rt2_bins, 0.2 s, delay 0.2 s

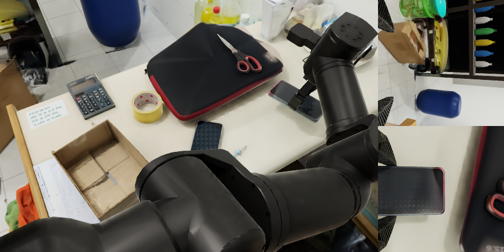R 270 -739 63, 20 6 -98, 27 -96 -1, 76. L 594 234 95, 95 -15 -27, -15 -99 0, 95. Camera -89 -157 723, 53 -31 -79, -51 -86 0

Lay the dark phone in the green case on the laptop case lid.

0 148 140 148 127 129 128 161 128 128 128 128 128 128 0
